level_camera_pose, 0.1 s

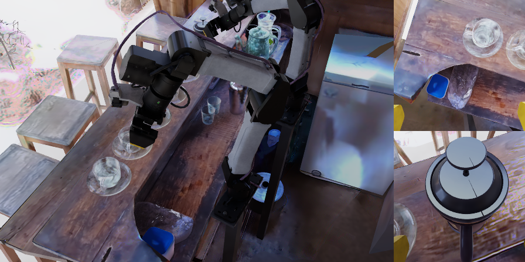R 74 769 1391, -56 68 48, 67 2 74, 93. L -139 602 617, -47 88 4, 6 -1 100, 94. Camera 1080, 0 71 71, 100 0 0
R518692598444568548567502574093 L465650404453588504506499600094

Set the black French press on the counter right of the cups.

R519686598443564551567500575094
